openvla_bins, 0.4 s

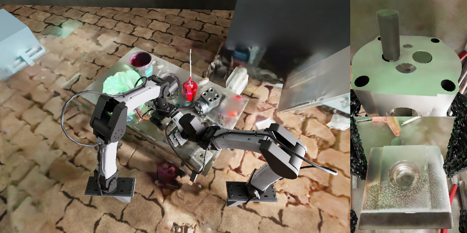R 2 64 899, -52 -8 85, 71 -60 37, 93. L -38 32 920, 17 66 73, 70 -61 38, 85. Camera 876, 1 -53 -85

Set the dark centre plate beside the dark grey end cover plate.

128 128 128 128 128 128 255 128 128 128 128 128 128 119
